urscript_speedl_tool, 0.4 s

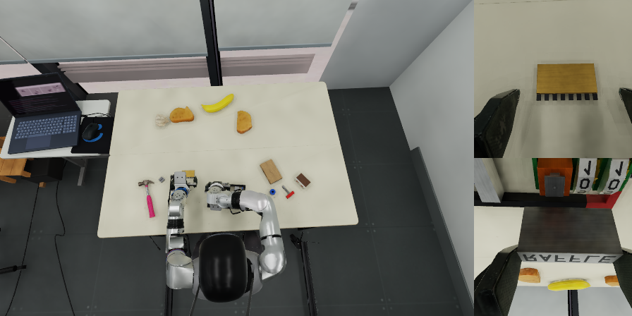R -79 1025 254, 4 88 48, -100 2 6, 70. L -240 1065 296, -1 64 77, 100 0 2, 81. Camera 1104, 0 94 35, 100 0 0

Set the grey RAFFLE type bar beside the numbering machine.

speedl(in_tool([0.021, -0.001, 0.026, 0.01, 0.01, -0.01]), a=5) # right
rq_move(74) # right
speedl(in_tool([0.000, 0.000, 0.000, 0.00, 0.00, 0.00]), a=5) # left
rq_move(0) # left
